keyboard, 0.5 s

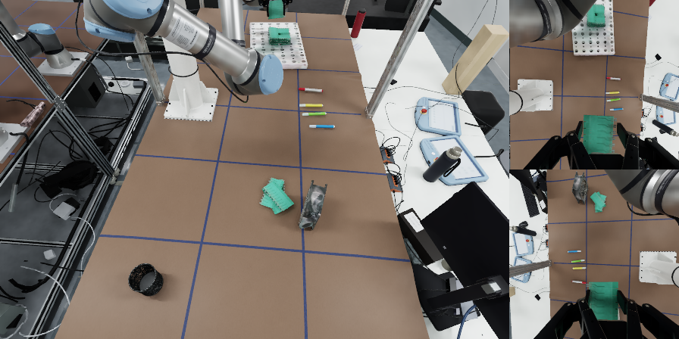R 90 478 1086, 12 99 5, -99 12 8, 59. L 99 473 1178, 13 99 -6, 99 -13 -7, 72. Camera 1004, 1 82 58, 100 -1 0

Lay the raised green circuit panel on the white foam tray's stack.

R> x33 L> f3 s2 q1 x1
